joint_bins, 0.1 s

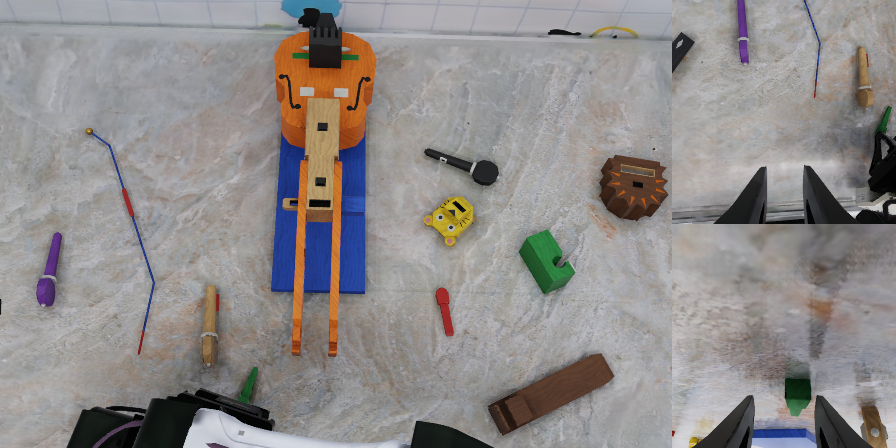R joints 76 133 105 -64 29 -87, 189 95 24, 47 -17 -87, 30 95 -2, 32. L joints 6 69 80 -83 8 4, 229 306 237, 33 -11 -94, 1 -99 12, 18. Camera 1 8 841, 47 -2 -88, 1 -100 2

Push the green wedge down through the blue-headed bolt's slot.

127 128 127 129 127 127 90 128 128 128 128 128 128 48
